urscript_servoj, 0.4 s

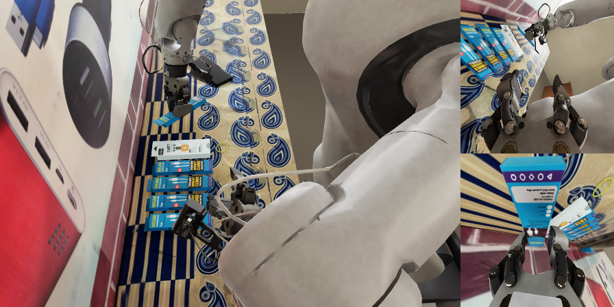R joints -150 77 79 -90 -143 32 8, 401 -277 64, 8 35 -93, -65 72 22, 41. L joints 160 51 -98 -115 -12 -43 50, 271 91 199, 24 -95 -18, -42 -27 87, 61. Camera 288 519 797, -4 -65 -76, -100 5 0
servoj([-2.6101, 1.3486, 1.3803, -1.5721, -2.4872, 0.5505, 0.1411]) # right
rq_move(168) # right
servoj([2.7993, 0.8913, -1.7182, -2.0026, -0.2090, -0.7497, 0.8686]) # left
rq_move(126) # left

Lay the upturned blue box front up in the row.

servoj([-2.5966, 1.3046, 1.4241, -1.5603, -2.2188, 0.7177, -0.0584]) # right
rq_move(183) # right
servoj([2.8290, 0.9666, -1.7568, -2.0669, -0.5557, -0.8689, 0.7313]) # left
rq_move(123) # left
